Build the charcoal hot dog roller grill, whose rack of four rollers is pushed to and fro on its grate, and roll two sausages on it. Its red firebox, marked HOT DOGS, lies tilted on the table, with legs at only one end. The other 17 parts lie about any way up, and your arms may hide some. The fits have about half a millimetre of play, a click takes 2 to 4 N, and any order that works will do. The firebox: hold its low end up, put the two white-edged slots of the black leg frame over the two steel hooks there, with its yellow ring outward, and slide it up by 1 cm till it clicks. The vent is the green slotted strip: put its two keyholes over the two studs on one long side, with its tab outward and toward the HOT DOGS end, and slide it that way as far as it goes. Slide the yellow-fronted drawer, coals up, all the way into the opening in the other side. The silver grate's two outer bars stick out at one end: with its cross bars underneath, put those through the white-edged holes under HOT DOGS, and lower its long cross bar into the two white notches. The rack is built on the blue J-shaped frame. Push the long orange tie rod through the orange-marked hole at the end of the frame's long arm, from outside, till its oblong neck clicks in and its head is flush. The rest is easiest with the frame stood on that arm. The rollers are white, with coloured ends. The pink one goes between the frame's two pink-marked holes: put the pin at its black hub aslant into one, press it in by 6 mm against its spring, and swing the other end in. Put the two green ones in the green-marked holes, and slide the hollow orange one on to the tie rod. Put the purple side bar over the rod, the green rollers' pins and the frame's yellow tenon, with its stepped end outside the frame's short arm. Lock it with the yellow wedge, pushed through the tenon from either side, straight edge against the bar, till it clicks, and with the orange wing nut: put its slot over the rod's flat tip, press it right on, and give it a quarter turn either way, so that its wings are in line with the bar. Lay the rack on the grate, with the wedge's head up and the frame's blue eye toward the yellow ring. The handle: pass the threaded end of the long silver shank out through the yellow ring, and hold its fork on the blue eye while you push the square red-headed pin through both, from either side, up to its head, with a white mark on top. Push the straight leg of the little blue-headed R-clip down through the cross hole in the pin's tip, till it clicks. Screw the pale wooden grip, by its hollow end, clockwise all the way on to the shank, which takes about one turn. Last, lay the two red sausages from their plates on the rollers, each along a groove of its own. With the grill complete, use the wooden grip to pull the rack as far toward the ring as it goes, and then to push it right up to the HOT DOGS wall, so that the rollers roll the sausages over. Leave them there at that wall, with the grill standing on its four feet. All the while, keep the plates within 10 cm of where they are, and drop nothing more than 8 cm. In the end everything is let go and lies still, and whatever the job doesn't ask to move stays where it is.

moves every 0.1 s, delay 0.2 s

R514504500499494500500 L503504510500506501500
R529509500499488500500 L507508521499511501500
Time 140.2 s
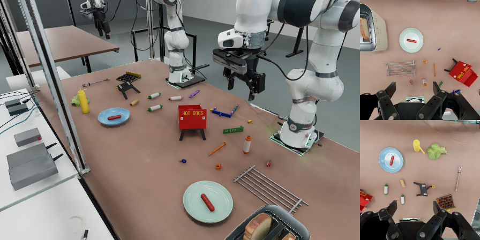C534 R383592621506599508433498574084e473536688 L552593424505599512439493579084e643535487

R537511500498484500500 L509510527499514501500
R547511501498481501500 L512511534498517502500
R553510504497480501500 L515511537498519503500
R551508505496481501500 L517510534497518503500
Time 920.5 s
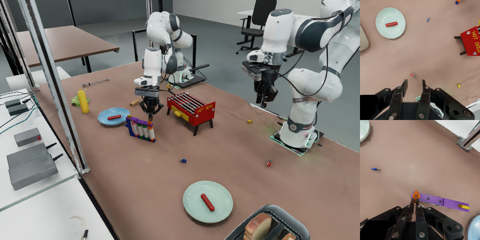C534 R462666501493596473402498518004e472574635 L586620458500600500475500597034e691541516

R507504515502473497497
R507504513502473496497
R507504512502473496497
R507504511503474496497
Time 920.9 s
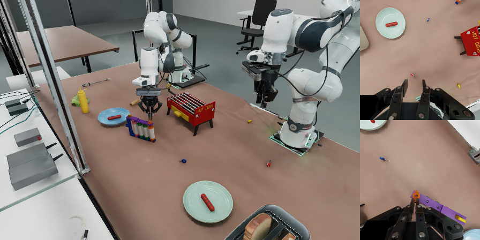C534 R461666502498596473400497494004e469574636 L586620458500600500475500597034e691541516

R506503511503474496497
R506503509503474496497
R505503508503474496497
R505503506503476496497
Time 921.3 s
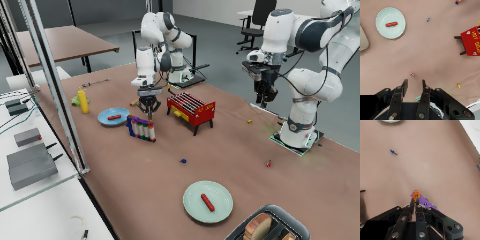C534 R461666503504596474405496471004e465575637 L586620458500600500475500597034e691541516

R505503506503479496497
R506503506502484496497
R506503506502489496497
R507503507502492496497
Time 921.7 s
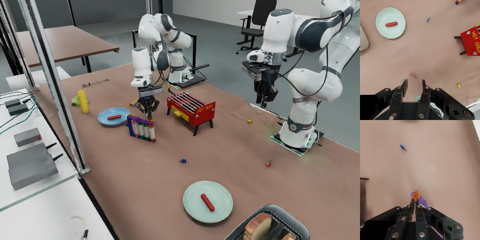C534 R460666503509597476412496452004e463578637 L586620458500600500475500597034e691541516

R508504508503494496497
R508504509503495496497
R508504509502495496497
R508504509502495496497
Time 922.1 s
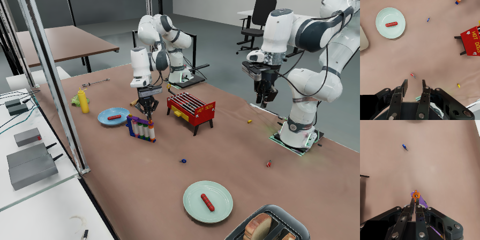C534 R460666502510597476414496449004e462579636 L586620458500600500475500597034e691541516

R508504509502495496497
R508504509502495496497
R508504509502495496497
R508504509502495496497
R508504509502496496497
R507503509502496496497
R506503508502497496497
R506503508503498496497
R505503508503498496497
R504502507503499496497
R504502507503499496497
R504502508503499497497
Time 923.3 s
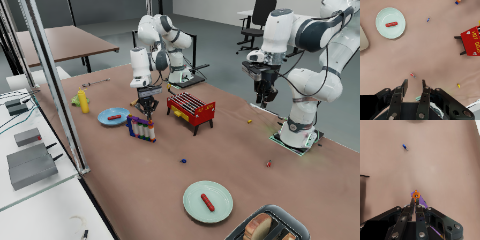C534 R460666502510597476414496448004e462579636 L586620458500600500475500597034e691541516

R504502508503499497497
R504502509503499497497
R504502509503499497497
R504502509503499497497
R504502509503499497497
R504502509503499497497
R504502509503499497497
R504502509503499497497
R504502509503499497497
R504502509503499497497
R504502509503499497497
R505502509503499497497
R505502509503499497497
R505502509503499497497
R505502509503499497497
R505502509503499497497
R505501510503499497497
R505500510503499497497
R506500511503499497497
R506499511503499497497
R506499512503499497497
R506499512503499497497
R506499512503499497497
R506499512503499497497
R506499512503499497497
R506499512503499497497
R506499512503499497497
R506499512503499497497
R506499512503499497497
R506499512503499497497
R506499512503499497497
R506499512503499497497
R506499512503499497497
R506499512503499497497
R506499512503499497497
R506499512503499497497
R506499512503499497497
R506499511503499497497
R505499510503499497497
R505499510503499497514
R505499509503499497500
